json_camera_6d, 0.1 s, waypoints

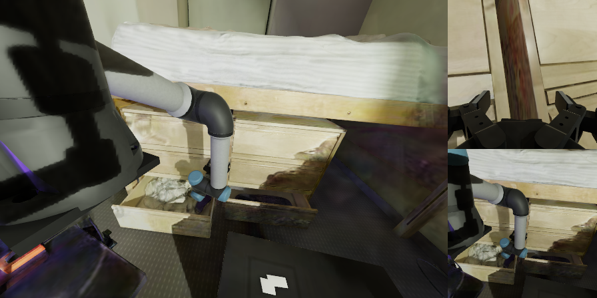R -4 73 953, 51 -66 55, 86 42 -29, 85. Camera -172, 7 -87 -48
{"arm": {"position": [-0.004, 0.073, 0.953], "rotation": [0.037, -0.620, -0.784, 0.859, 0.421, -0.292], "gripper": 0.085}}

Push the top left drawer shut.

{"arm": {"position": [-0.002, 0.068, 0.957], "rotation": [0.038, -0.624, -0.780, 0.863, 0.415, -0.290], "gripper": 0.085}}
